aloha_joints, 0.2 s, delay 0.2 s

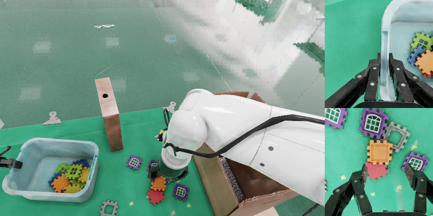R joints 94 -68 -83 69 -114 -78 149, 436 -179 79, 10 0 -100, -20 -98 -2, 64. L joints -94 63 65 -32 103 64 -75, 566 282 108, 28 -14 -95, -26 -96 7, 13. Camera 222 -55 745, 60 -22 -77, -23 -97 10
[-1.632, 1.095, 1.134, -0.563, 1.791, 1.116, -1.304, 0.14, 1.635, -1.181, -1.456, 1.199, -1.986, -1.363, 2.607, 0.65]

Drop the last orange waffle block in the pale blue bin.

[-1.632, 1.095, 1.134, -0.563, 1.791, 1.116, -1.304, 0.03, 1.643, -1.212, -1.451, 1.179, -1.994, -1.372, 2.660, 0.65]
